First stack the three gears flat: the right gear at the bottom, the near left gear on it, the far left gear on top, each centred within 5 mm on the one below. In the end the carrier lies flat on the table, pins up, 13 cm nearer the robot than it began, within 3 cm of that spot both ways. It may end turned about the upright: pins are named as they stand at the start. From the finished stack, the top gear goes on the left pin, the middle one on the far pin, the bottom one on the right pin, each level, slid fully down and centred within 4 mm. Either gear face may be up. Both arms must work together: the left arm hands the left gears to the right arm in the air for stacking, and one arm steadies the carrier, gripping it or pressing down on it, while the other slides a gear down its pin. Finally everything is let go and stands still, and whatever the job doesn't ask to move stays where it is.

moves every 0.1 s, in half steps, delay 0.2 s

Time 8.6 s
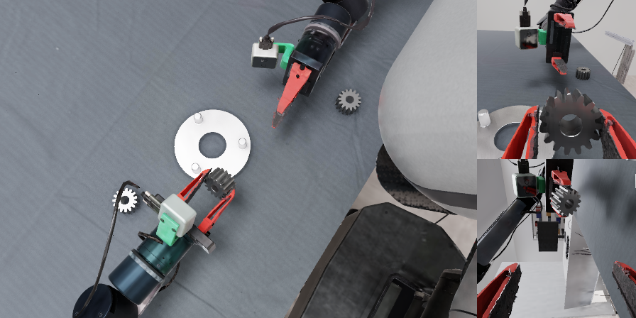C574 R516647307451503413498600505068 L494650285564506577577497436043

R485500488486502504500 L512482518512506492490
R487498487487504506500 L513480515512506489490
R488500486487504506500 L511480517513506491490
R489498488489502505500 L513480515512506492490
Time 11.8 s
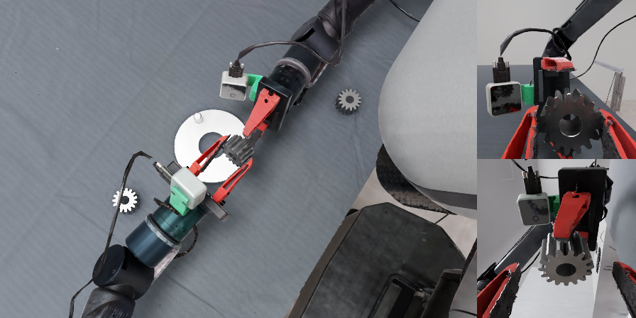C574 R503642295449481416491598484068 L501642294568487572573500431043

R490500485495498496500
R496504493498498497460
R497504499501500497460
R499504503502500499460
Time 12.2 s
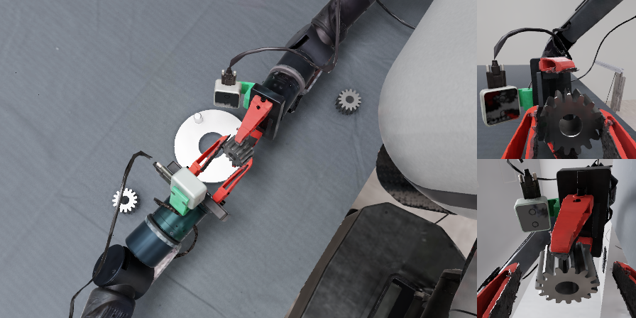C574 R501641292449479417493598480061 L501642294568487572573500431043

R499504503502500499460
R499504503502502499460
R499506503502502499460
R499506503 L500500500500500500527
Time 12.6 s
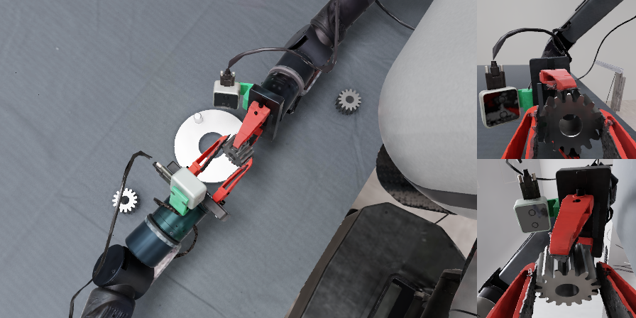C574 R500641291449479417494598479042 L501642294568487572573500431043

R498504501 L500500500500500500527
L500500500499500503522
R506492498 L497506502498498501505
R505492497 L498506501
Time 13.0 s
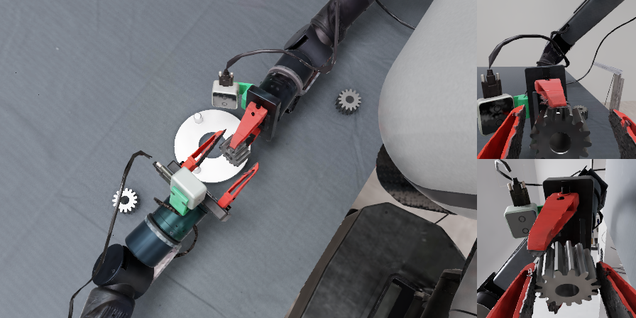C574 R499643292447483417495598482042 L501640294569486571572500431066

R503494498 L498508501
R502496499 L500504500
R509498506 L492500491
R517502515 L483498485
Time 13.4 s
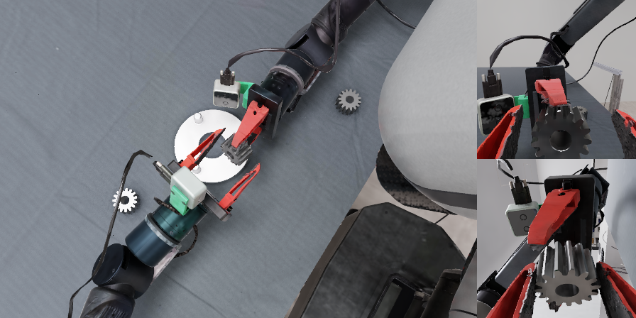C574 R500643292447481417495598481042 L501640294569485571572500431068

R519504518 L479498480
R520508523507500493490 L477500480493500507500
R523508520514498486490 L473500482486498512500
R519504521519500485490 L470498484488496515500
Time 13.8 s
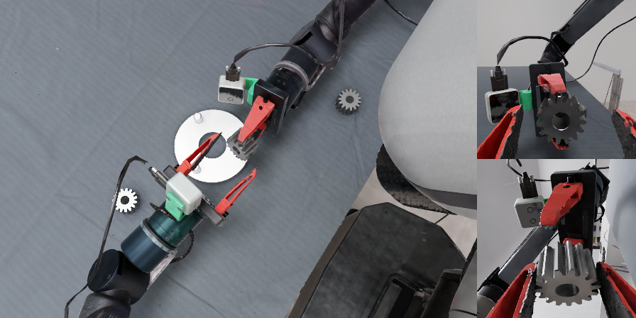C574 R503643294448481417495598481042 L500641292569487571572499431068

R518502527520502487490 L467500486488496515500
R519502525520500487490 L466502489486496514500
R518502524520500487490 L469500490487498513500
R517502525520502487490 L469500490487498513500
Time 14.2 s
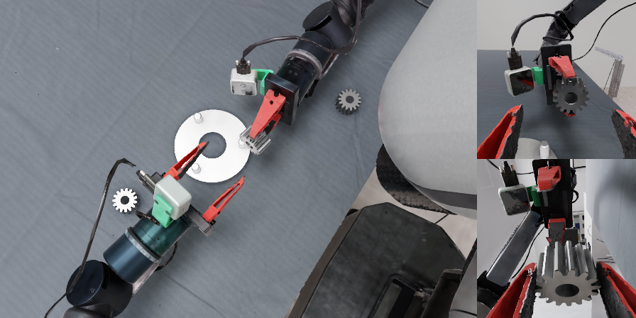C574 R508644297448497415507599492042 L495641289568499573573498432068

R519500525520502487490 L467502491486496514500
R519500525521500488490 L469500490488496515500
R518500527521500488490 L469500490488498515500
R515502526521502488490 L467502491486498514500
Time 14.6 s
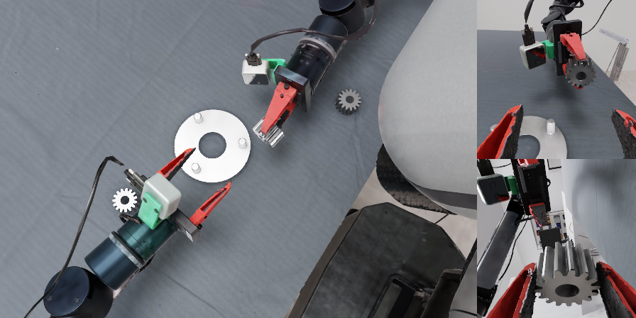C574 R513645300450513415518598504042 L490642287567513573574497433068

R514500524519502489490 L467502493488496515500
R514498524520502491490 L468500492488496515500
R517498525519502489490 L469502490486498514500
R516498523518502491490 L468500492488498515500
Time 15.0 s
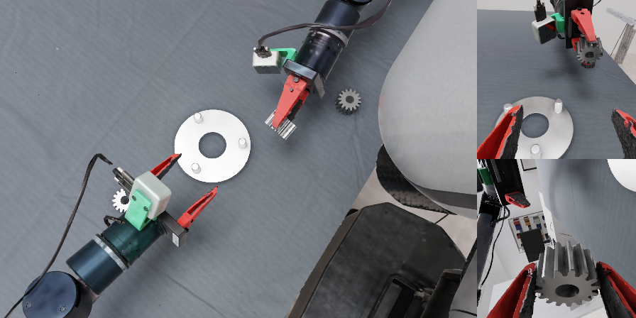C574 R517646304453530417529594517042 L485644285564526572575496434068

R516498523519502489490 L469500494488498515500
R516496523519502489490 L471502493487498513500
R513494523518502491490 L473502492487500513500
R513494523518502491490 L473502492487500513500
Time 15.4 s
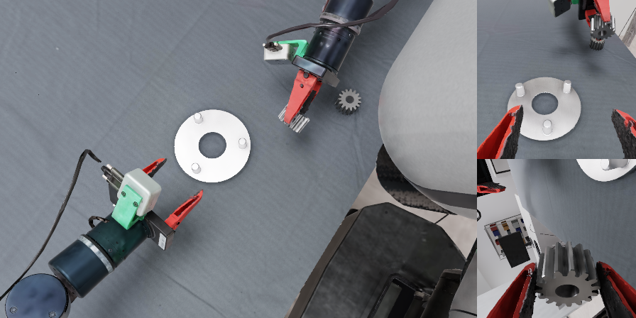C574 R523647307458546421539587530042 L479645284560539570577496437068

R514494522518500491490 L471502493487498513500
R513494520515502490490 L473502492487498513500
R512496518517502489490 L473502492487500513500
R515496519517500489490 L471502493487500513500
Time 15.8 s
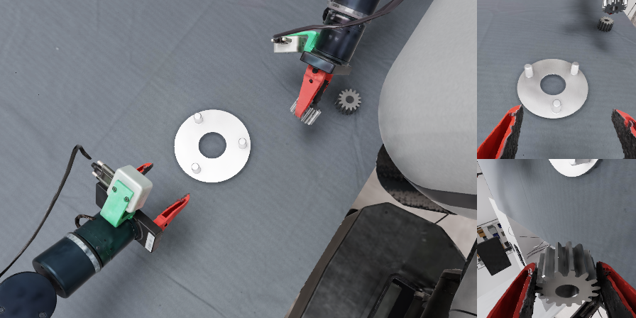C574 R528648310465560428547578541042 L474647283555550567578496438068

R514494517516500492490 L472502495487500513500
R514494517515502490490 L472504495487500513500
R514496517517502489490 L472504495486500514500
R511496517517502489490 L476504497487500513500
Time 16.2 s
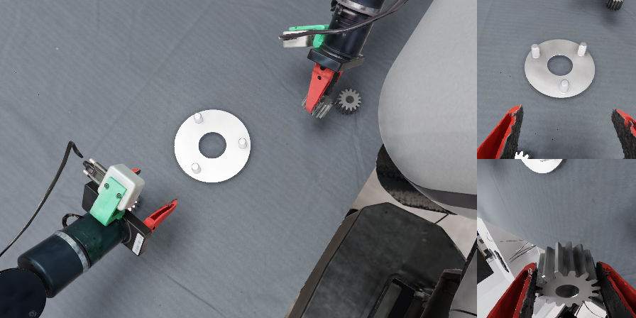C574 R533649314472572436555567551042 L470648281550561561579496439068

R513496515515500490490 L476504497487500513500
R514496514515500490490 L476506497486500514500
R513498513515500490490 L474504498487500513500
R512498511515498490490 L476504500487500513500
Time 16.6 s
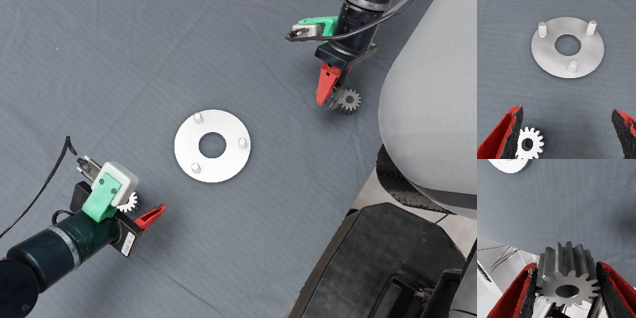C574 R538650318481582446562553558042 L465650279544571555580497440068

R514498510517500489490 L473506496485498513500
R511498509515500490490 L476506497486500512500
R511500509515498490490 L476506500487500513500
R515502512515500487490 L473508499486498512500
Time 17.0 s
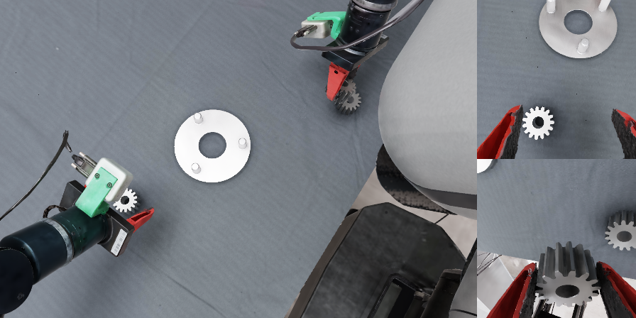C574 R543651321490590457566538565042 L460652278537580548581498442068

R514502510514500488490 L476508500486500512500
R512502507512500489490 L478510500486500512500
R512504507512498489490 L481510501488500511500
R511504505512498489490 L482508502489500509500
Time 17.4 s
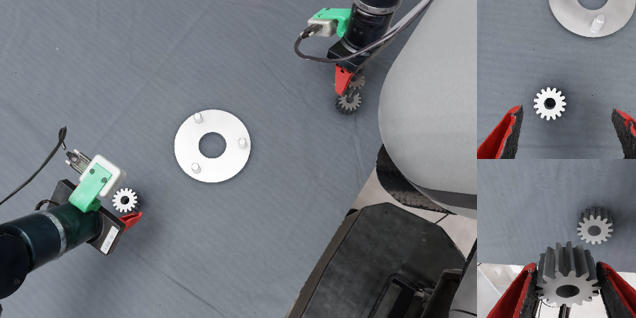C574 R547652324500595468569523569042 L455654276529587540582498443068

R508502504509500492490 L484506501491500508500
R506504501507500493490 L488508503491500508500
R506508501507500493490 L489510502491500508500
R506510498507500493490 L492510503493500507500
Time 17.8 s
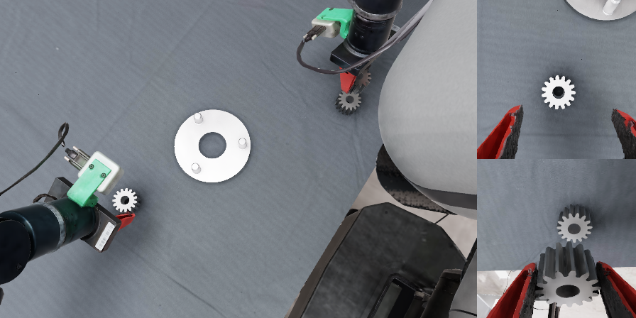C574 R550653327507597477569511571042 L452656276524591533583499444068

R503510498507502493490 L495510503492500506500
R502510499506502494490 L496512501492500506500
R502508499504500495490 L497510502493500504500
R499506498 L498508501
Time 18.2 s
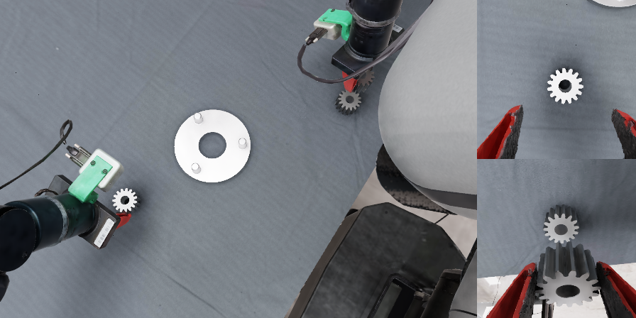C574 R552654327513598484569503572042 L450658276519594529583500444068

R495508496 L501508502
R495510496 L501510502
R496510498 L501510502
R496510498 L503512501
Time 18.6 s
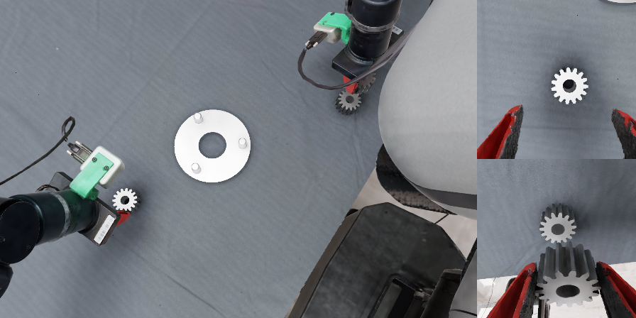C574 R553656327515598486568500573042 L449659277517595527583501444068

R494508499 L504512499
R496508498 L504510499
R496508498 L503510501
R496508498 L503510501
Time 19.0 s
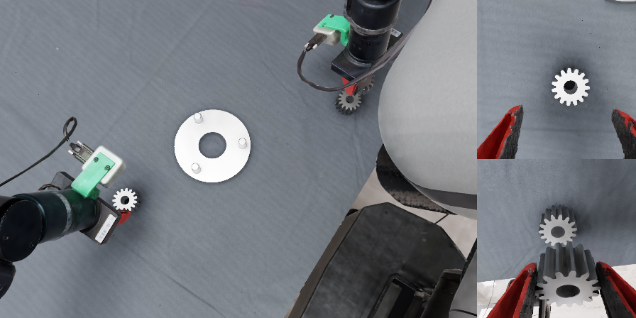C574 R553657327515598486569500573042 L449660277517595527583501444068

R494508499 L503510501
R494506499 L503510501
R496506498 L503510501
R496508498 L504510499
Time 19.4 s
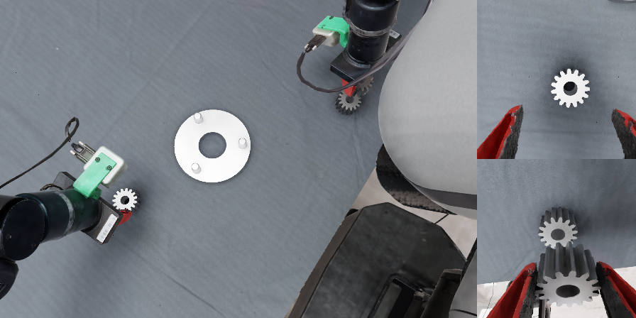C574 R553658327515598486569500573042 L450661277517595526583501444068

R496508498 L504510499
R496508498 L503510501
R496508498 L503510501
R494506499 L504510502
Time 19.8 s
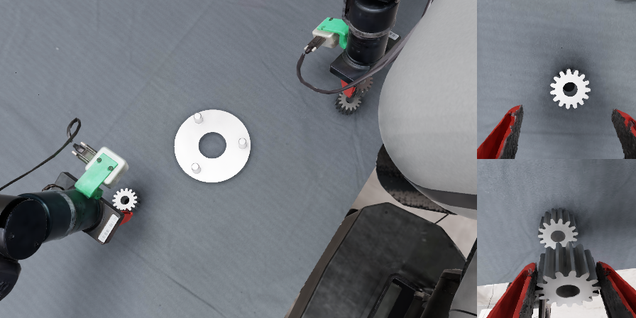C574 R553659327515598486569500573042 L450662277517595526583501444068

R494504499 L503508501
R496502498 L503506501
R496502498 L501504502
R494502499 L503504501
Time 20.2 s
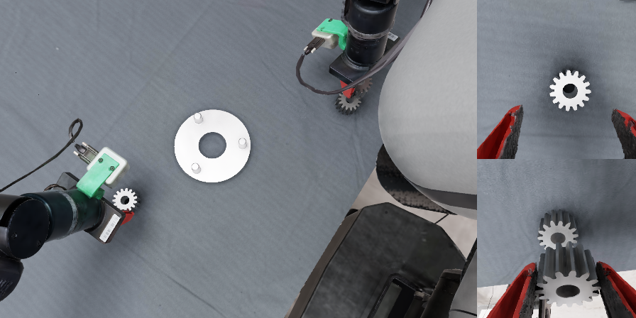C574 R553660327515598486569500573042 L450662278517595526583501444068

L503504501
hold
hold
hold
hold
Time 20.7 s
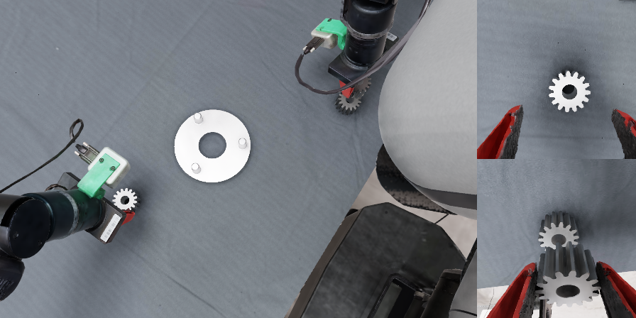C574 R552660327515598486569500572042 L450663278517595526583500444068

hold
R501512494 L503512501
R502522489 L506522501
R503516491 L507520500
R503516493 L507522500
R501522497503500501490 L505524504
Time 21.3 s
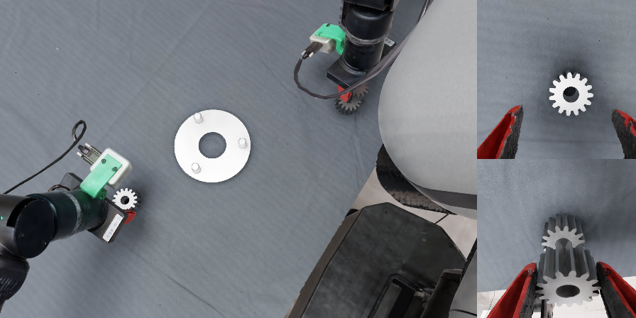C574 R552662326515598485569501572042 L450665278517595526583501444068

R502518499 L507520503
R505514497 L509520503
R503516501 L506522506
R501514502 L508524504
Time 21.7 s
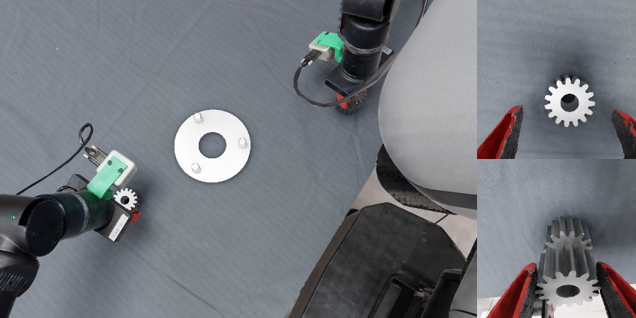C574 R552666325514598485569501572042 L451669278517595526583501444068

R501510502 L508524504
R503506501 L508520504
R501504502 L505516504
R501502502500500500527 L504508502500500500460
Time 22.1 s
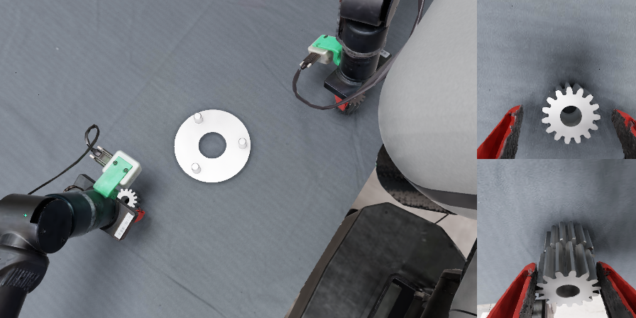C574 R552668325514598486569501572042 L452673279517595526583501445068

R501502502501500502527 L503502501500500500460
R501502502500500500522 L502500499500500500460
L500500500500500500460
L500500500500500500460
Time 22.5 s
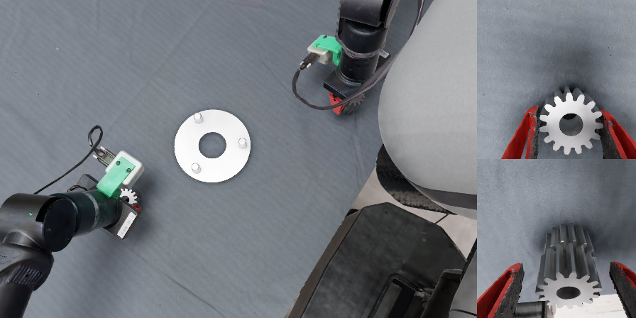C574 R552668325514598486569501572066 L452675280517595526583501445043

L502500499500500500460
hold
R500488500 L500488500
R502476499 L499478498
R499468503 L498468501
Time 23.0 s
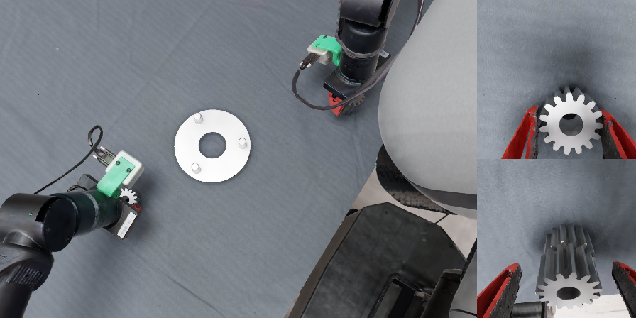C574 R552668325514598486569501573068 L452675280517595526583500445043

R496466505 L493462500
R496468505 L489458502
R494474502496500508500 L497460507508502497490
R493480500488500515500 L506462508514502493490
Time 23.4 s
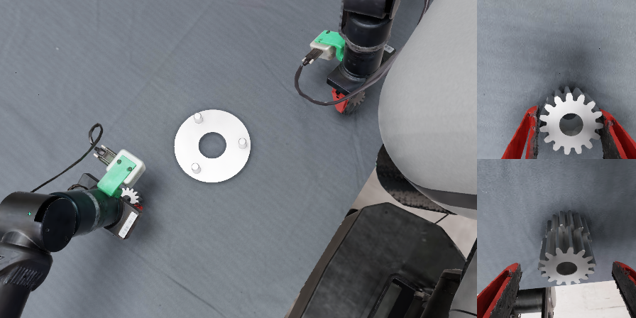C574 R552663325515598485569501572068 L454672279518595526583500445043

R495484503487502516500 L507466507514500493490
R493486507487502516500 L509472506513500491490
R486486504487502516500 L514474510515502490490
R486486504488502515500 L517476510515502490490
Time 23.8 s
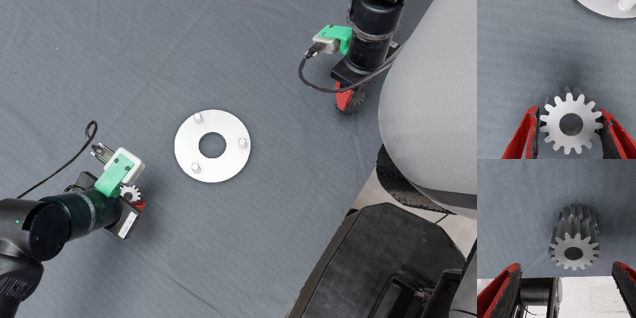C574 R551660324507597476568513572068 L456667280523592532583499444043

R485488503487502516500 L518478509515502490490
R485490503487502516500 L521482510515500490490
R486492504488502515500 L523484509513500491490
R485494503486502514500 L526486507514502488490
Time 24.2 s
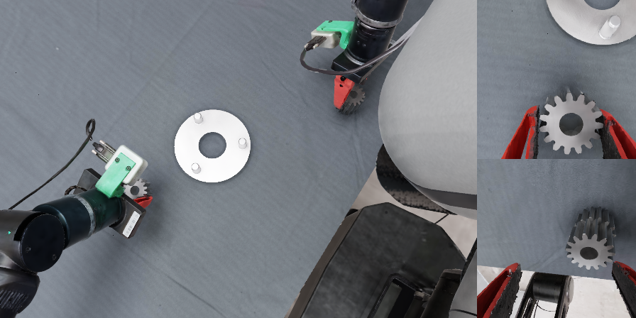C574 R548657323496594465566528570068 L460663283530586541582499442043

R485494503486502514500 L526484507515502487490
R489496502486504512500 L523486506514500488490
R488496501485504513500 L524486508512500489490
R488496501486502514500 L526486509514502488490
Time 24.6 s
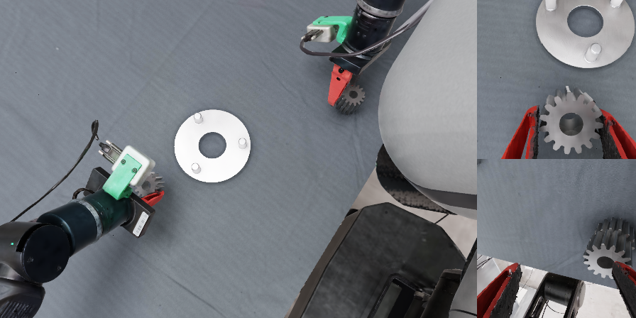C574 R545655322485589456561543566068 L465661285537579548581498441043

R489498502486502512500 L526486509514502488490
R488498501485502513500 L526488509514500488490
R487498499485502513500 L528488510514500488490
R490498499486502512500 L527488508514500488490
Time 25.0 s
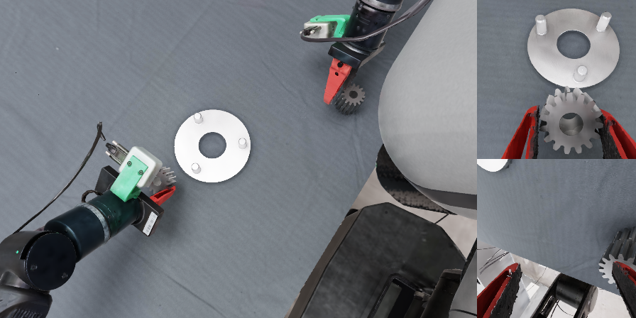C574 R542654321476581446555557561068 L470659287543571555580498440043

R487498499485502513500 L527488508514502488490
R487498499485502513500 L527488508513502487490
R487498499486504512500 L527488511513500487490
R487498499485502513500 L524488510514500488490
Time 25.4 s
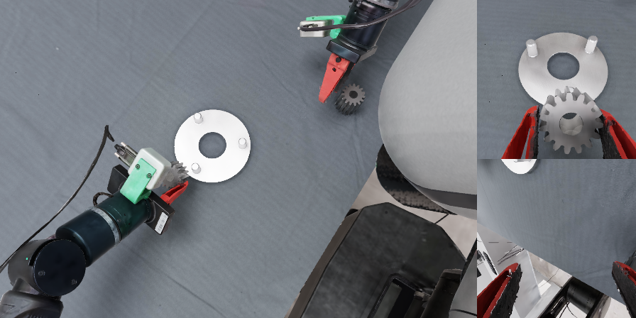C574 R539653320468571438549569554068 L476658288550562561579498438043

R487498499485502513500 L527488511515500487490
R487500499485504510500 L526488509513500487490
R488498496485502513500 L526490509511502488490
R486498497483500514500 L525490512514502488490
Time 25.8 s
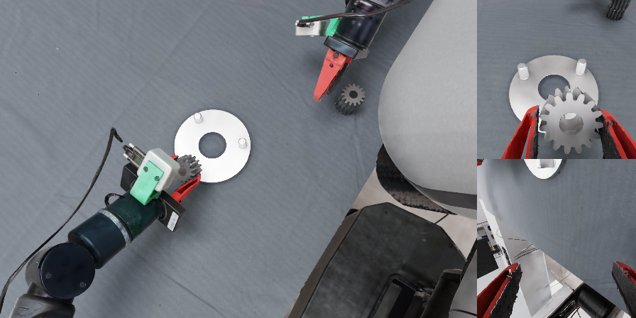C574 R536652320461561431541579546068 L481656290555552566578498437043

R488500496483502511500 L526488514514500488490
R485500496483502511500 L531490513513500487490
R486498493483500511500 L532488512513502487490
R484498494483502511500 L531490513512502485490
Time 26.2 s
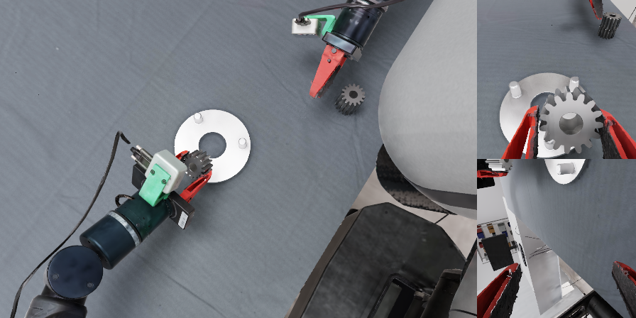C574 R533652319455548425532587537068 L486654292559541570577498436043

R484496491485502513500 L528490513513502487490
R486498493483500511500 L531488513513502487490
R486498493483500511500 L531488513513502487490
R484498491483500511500 L531488513513502487490
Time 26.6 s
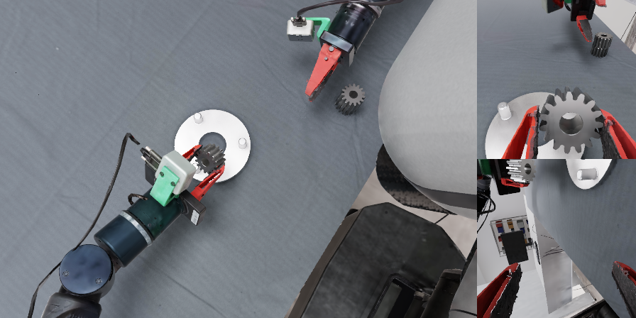C574 R530651318451535420522594527068 L491652294563530572576499435043

R488496489482498512500 L531488513513502487490
R488496489482498512500 L531488513513504487490
R488496489482500512500 L532488512513504487490
R488494489482500512500 L535486513513504484490
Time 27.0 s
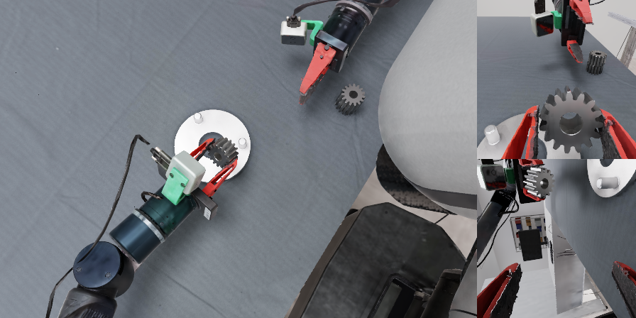C574 R527650318448521417513598517068 L496651296565518574575500434043

R488496489483498511500 L537486512513504484490
R486494490485498513500 L535486513513504487490
R488492489483498514500 L534484511513506487490
R489494488483498511500 L531482510513506487490
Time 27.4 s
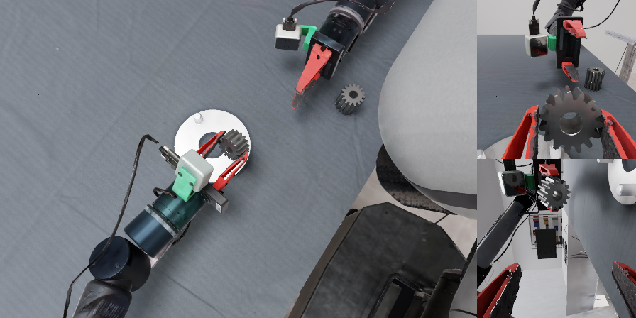C574 R524649317446507416503600506068 L500649299566506575575500434043

R491496489488498508500 L524484508509504489490
R493494490490498507500 L522484507508504490490
R494492492489500509500 L520484508511504491490
R494494492489500509500 L520482508511504491490
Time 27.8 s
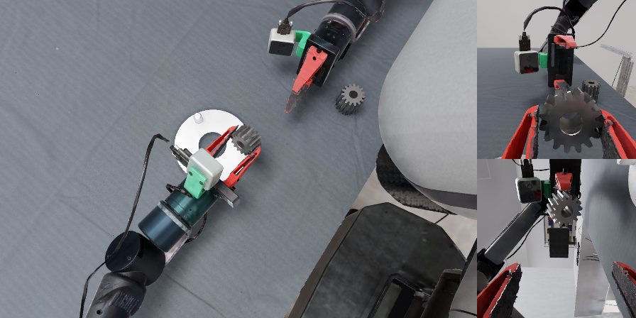C574 R522648315447495415496600497068 L504648300567497574574500433043

R494494492490498507500 L520482508511506491490
R493494493490498507500 L519482507509506492490
R496494493493500507500 L514484507507504493490
R492490488 L516478509504502495490
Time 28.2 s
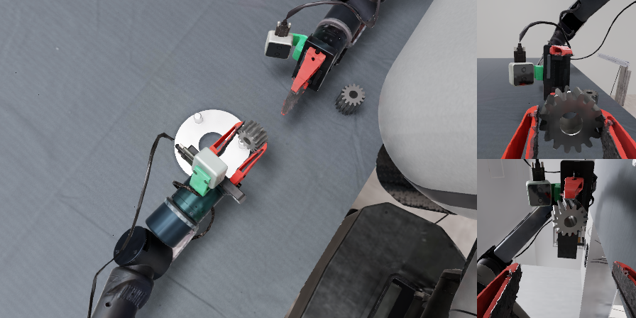C574 R521647314448487416490599491068 L507647302568490573573500432043

R489482483 L519472514
R483478482 L523466516
R485476481 L520466515503504498490
R489482491 L511472509504504499490
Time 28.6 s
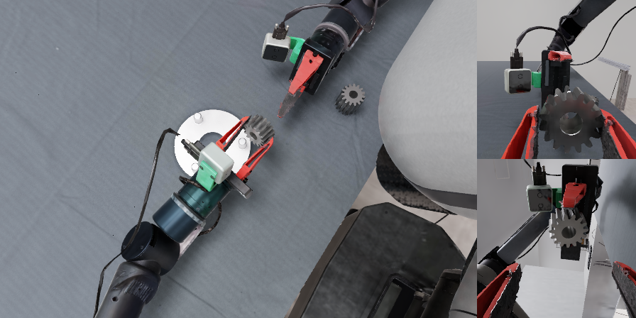C574 R520646313447484417488599489068 L509645304567489573574500432043

R495490496 L503480505
R498494497 L502484503
R498494497 L502486503
R498494497 L502486503
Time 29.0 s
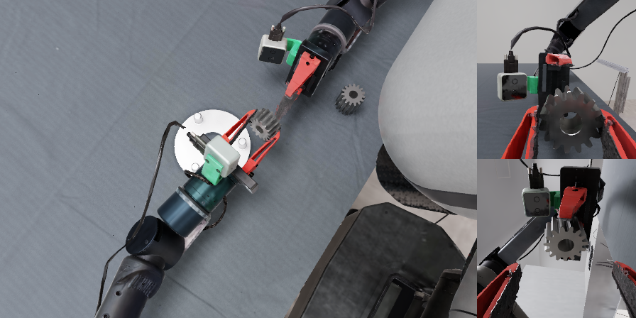C574 R518644311447484416488599489068 L511643305568488573573500432043

R497496499 L501486502
L501488502
L502490499
L502494499
hold
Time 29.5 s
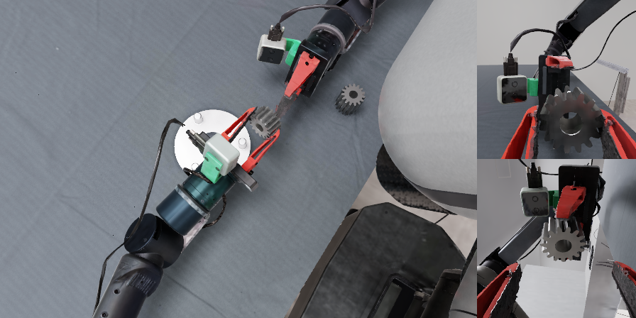C574 R518643311448484416487599489068 L511642305568488572573501431043

hold
hold
R491496494498498497500
R483494485495498496500
R483494485
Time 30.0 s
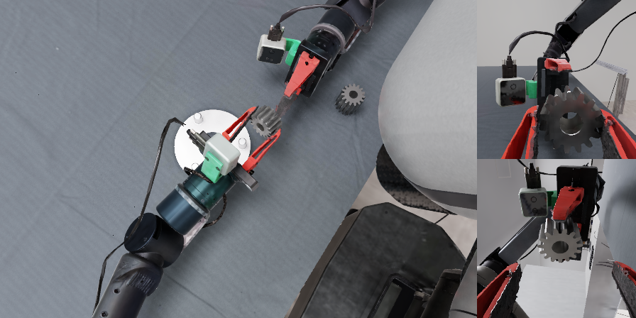C574 R518643311448484416488599488068 L511641305568487572572501431043

R485496481497500499500
R484496480496500498500
R488494482
R489494481496498498500
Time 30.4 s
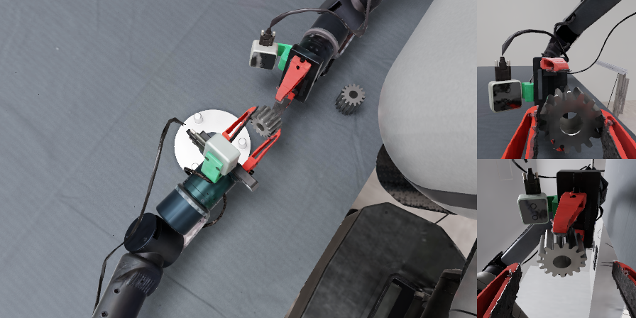C574 R514642308448482417490598485068 L511641305568487572572501431043

R487494480495498496500
R487494480495498496500
R491494482495498496500
R496498491496500498460
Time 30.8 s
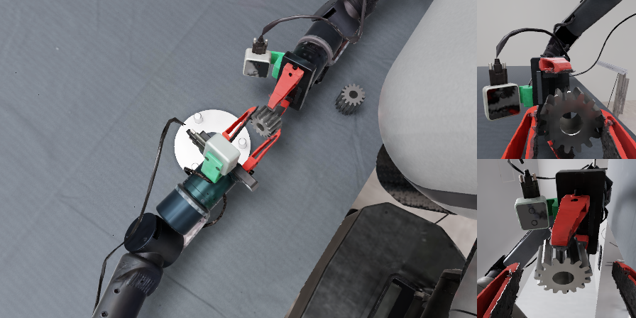C574 R512641304448481417492598482068 L511641305568487572572501431043

R501500497497500499460
R502502499500500500460
R502502499500500500460
R502502499500500500460
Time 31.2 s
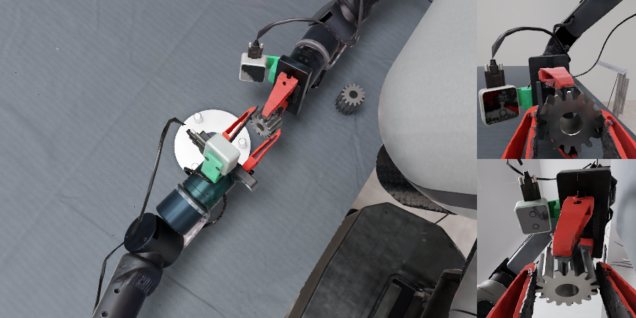C574 R511640303448480417494598480042 L511641305568487572572501431043

R502502499500500500460
L500500500500500500527
L500500500500500500527
L500502500500500500522
